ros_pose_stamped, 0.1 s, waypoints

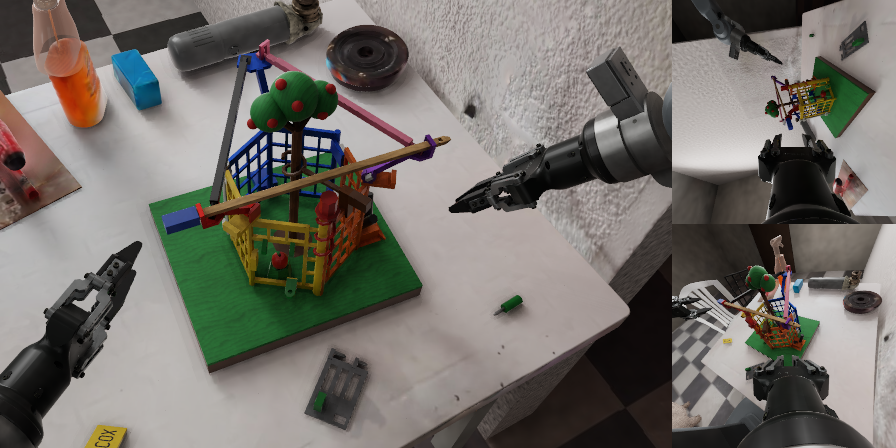R 447 -187 203, 40 52 -76, 54 -80 -26, 19. L 454 190 260, 70 -70 -16, 3 26 -96, 48. Camera 66 184 845, 51 -28 -81, -38 -92 8
right_pose: {position: {x: 0.4467, y: -0.1875, z: 0.2031}, orientation: {x: -0.908, y: -0.234, z: -0.275, w: 0.213}}
right_gripper: {position: 0.0188}
left_pose: {position: {x: 0.4543, y: 0.1903, z: 0.2595}, orientation: {x: -0.216, y: 0.732, z: -0.568, w: 0.308}}
left_gripper: {position: 0.0481}

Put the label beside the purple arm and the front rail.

right_pose: {position: {x: 0.4471, y: -0.1880, z: 0.2027}, orientation: {x: -0.908, y: -0.234, z: -0.275, w: 0.212}}
right_gripper: {position: 0.0193}
left_pose: {position: {x: 0.4585, y: 0.2058, z: 0.2652}, orientation: {x: -0.183, y: 0.757, z: -0.544, w: 0.313}}
left_gripper: {position: 0.0488}
